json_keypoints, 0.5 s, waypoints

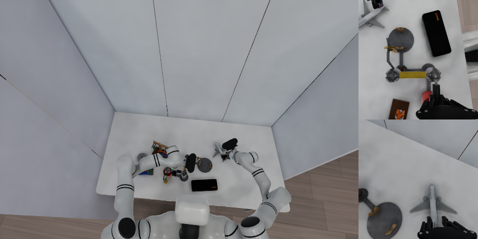R 434 -260 59, 35 17 -92, 45 -89 1, 29. L 309 58 132, 1 0 -100, -98 20 -1, 16. Camera 27 21 1349, 46 1 -89, 1 -100 -1
{"right": {"points": [391.8, -280.6, 169.5, 423.0, -238.3, 58.9, 445.0, -282.3, 59.2]}, "left": {"points": [307.9, 57.9, 251.8, 291.3, 61.1, 131.6, 326.2, 54.1, 131.9]}}

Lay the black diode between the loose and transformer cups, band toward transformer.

{"right": {"points": [391.8, -280.6, 169.4, 423.4, -239.0, 58.8, 444.7, -281.5, 59.2]}, "left": {"points": [306.6, 55.4, 245.6, 297.3, 59.8, 125.7, 316.9, 55.7, 125.7]}}
